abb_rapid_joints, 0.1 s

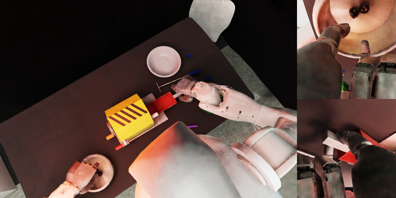R joints -9 -47 76 116 -138 24 -18, 341 -265 26, 4 4 -100, -97 23 -3, 14, tips -48 -82 193, -47 -104 195, -28 -77 96, -8 -81 89, 10 -88 81. L joints 45 -95 22 121 -134 -1 26, 280 267 97, 0 0 -100, 72 -69 0, 31, tips -52 74 195, -51 112 195, -29 79 95, -10 81 92, 9 87 81. Camera 188 45 1038, 22 -17 -96, -61 -79 0
T_ROB_R: MoveAbsJ [-9.3,-46.8,76.2,116.0,-138.3,24.3,-18.3], vmax, fine, tool0;
T_ROB_R: g_MoveTo 13.8;
T_ROB_R: Set_thumb [-47.9,-82.1,193.3];
T_ROB_R: Set_index [-46.6,-103.9,194.7];
T_ROB_R: Set_middle [-28.1,-76.6,96.2];
T_ROB_R: Set_ring [-7.9,-81.0,89.3];
T_ROB_R: Set_little [9.6,-88.3,80.6];
T_ROB_L: MoveAbsJ [45.4,-94.9,22.1,121.3,-134.2,-0.7,26.0], vmax, fine, tool0;
T_ROB_L: g_MoveTo 30.5;
T_ROB_L: Set_thumb [-52.4,73.5,195.2];
T_ROB_L: Set_index [-51.4,112.0,195.2];
T_ROB_L: Set_middle [-28.7,78.6,95.1];
T_ROB_L: Set_ring [-9.7,80.8,91.5];
T_ROB_L: Set_little [8.7,87.4,81.5];

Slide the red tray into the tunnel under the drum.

T_ROB_R: MoveAbsJ [-6.2,-48.6,71.3,116.1,-136.0,22.9,-22.2], vmax, fine, tool0;
T_ROB_R: g_MoveTo 0.0;
T_ROB_R: Set_index [-46.5,-103.7,194.7];
T_ROB_L: g_MoveTo 33.0;
T_ROB_L: Set_thumb [-52.0,74.4,194.9];
T_ROB_L: Set_index [-51.0,111.1,194.9];
